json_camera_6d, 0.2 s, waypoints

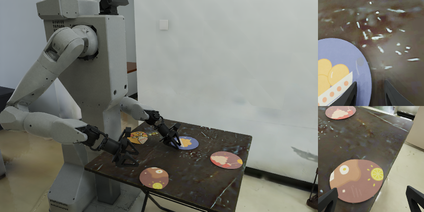R -95 217 992, 85 47 24, 7 34 -94, 89. L 104 219 1312, 67 74 1, -48 44 -76, 35. Camera 677, 0 -94 -34
{"right": {"position": [-0.095, 0.217, 0.992], "rotation": [0.520, -0.815, -0.256, 0.074, 0.341, -0.937], "gripper": 0.089}, "left": {"position": [0.104, 0.219, 1.312], "rotation": [0.568, -0.503, -0.651, -0.477, 0.443, -0.759], "gripper": 0.035}}

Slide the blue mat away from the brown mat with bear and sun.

{"right": {"position": [-0.096, 0.217, 0.986], "rotation": [0.523, -0.814, -0.251, 0.069, 0.334, -0.940], "gripper": 0.089}, "left": {"position": [0.106, 0.223, 1.315], "rotation": [0.557, -0.506, -0.659, -0.478, 0.453, -0.752], "gripper": 0.034}}
